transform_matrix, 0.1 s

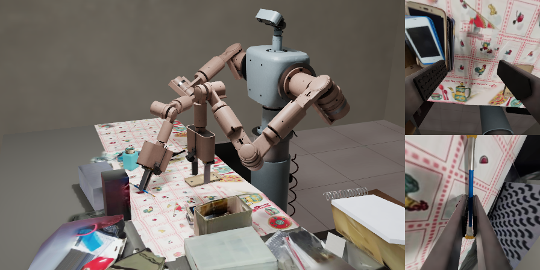R 609 46 22, 48 23 -85, 76 37 53, 6. L 420 224 123, 0 0 -100, 18 -98 -1, 82. Camera 937 1681 852, -32 -88 -34, -94 34 0
right matrix: -0.433 0.763 0.481 0.609 0.902 0.366 0.231 0.046 0.001 0.533 -0.846 0.022; gripper: 0.006
left matrix: 0.984 0.176 -0.005 0.420 0.176 -0.984 0.004 0.224 -0.004 -0.005 -1.000 0.123; gripper: 0.082

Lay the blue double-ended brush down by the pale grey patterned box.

right matrix: -0.433 0.763 0.481 0.609 0.902 0.366 0.232 0.044 0.001 0.534 -0.846 0.024; gripper: 0.021
left matrix: 0.984 0.177 -0.003 0.420 0.177 -0.984 0.006 0.224 -0.002 -0.006 -1.000 0.122
